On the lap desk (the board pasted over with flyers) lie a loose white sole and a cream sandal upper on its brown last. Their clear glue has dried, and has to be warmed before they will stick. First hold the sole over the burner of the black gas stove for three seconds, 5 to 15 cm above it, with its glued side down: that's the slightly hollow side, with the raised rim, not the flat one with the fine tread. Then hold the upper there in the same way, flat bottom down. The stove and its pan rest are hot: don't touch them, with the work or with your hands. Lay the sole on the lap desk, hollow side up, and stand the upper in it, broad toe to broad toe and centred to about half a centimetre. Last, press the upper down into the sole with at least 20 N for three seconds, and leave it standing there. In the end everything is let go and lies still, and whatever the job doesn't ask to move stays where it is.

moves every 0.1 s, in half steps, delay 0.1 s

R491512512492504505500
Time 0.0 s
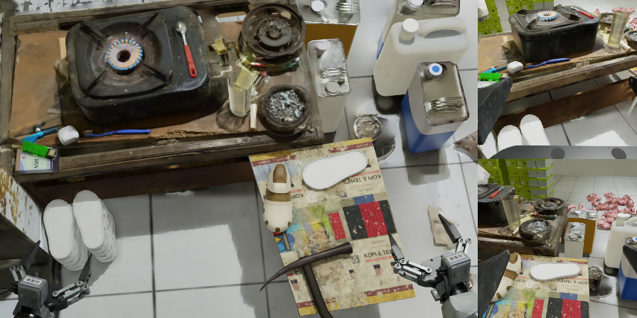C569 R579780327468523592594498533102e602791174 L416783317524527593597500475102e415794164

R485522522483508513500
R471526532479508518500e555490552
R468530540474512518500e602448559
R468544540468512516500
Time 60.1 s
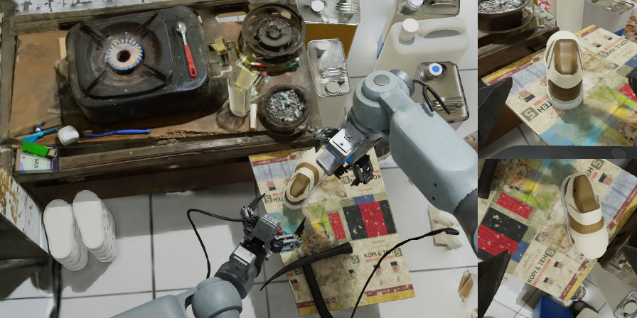C569 R551812364487599495430494571101e595702290 L523827351550536579585500447101e405792255

hold
hold
hold
hold
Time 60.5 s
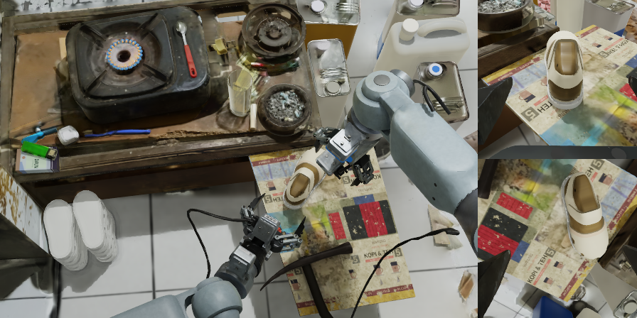C569 R551812364487599495430494571101e595702290 L523827351550536579585500447101e405792255

hold
hold
hold
hold
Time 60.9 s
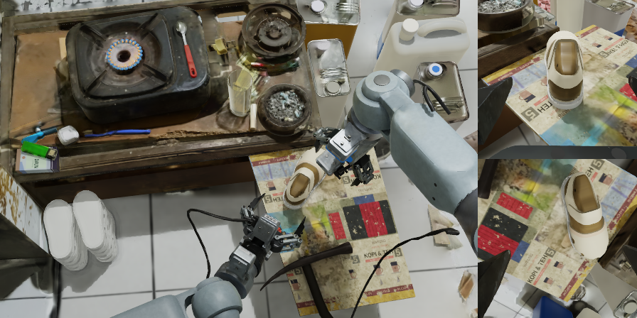C569 R551812364487599495430494571101e595702290 L523827351550536579585500447101e405792255

done
